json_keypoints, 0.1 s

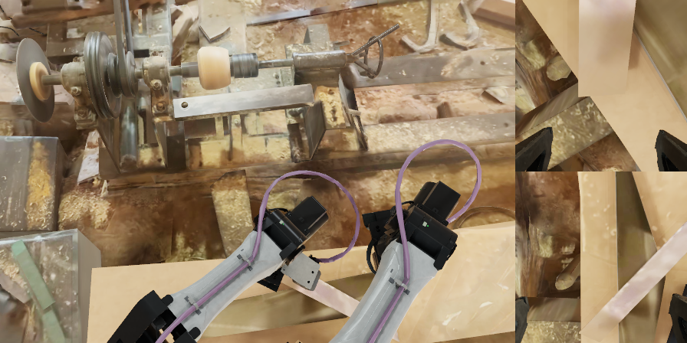R 203 -327 204, 7 -6 -100, -99 -8 -7, 90. L 217 -119 120, 1 3 -100, -87 50 0, 69. Camera 80 -78 1011, 36 -3 -93, -7 -100 0
{"right": {"points": [193.8, -319.6, 323.4, 257.0, -322.6, 207.7, 148.1, -331.9, 200.3]}, "left": {"points": [216.1, -121.6, 239.7, 178.5, -96.4, 120.0, 255.9, -140.7, 119.6]}}

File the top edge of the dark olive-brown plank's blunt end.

{"right": {"points": [193.7, -319.2, 323.0, 255.8, -321.2, 206.7, 146.8, -330.5, 200.2]}, "left": {"points": [214.1, -130.1, 223.3, 176.5, -102.9, 104.1, 251.9, -148.9, 102.6]}}
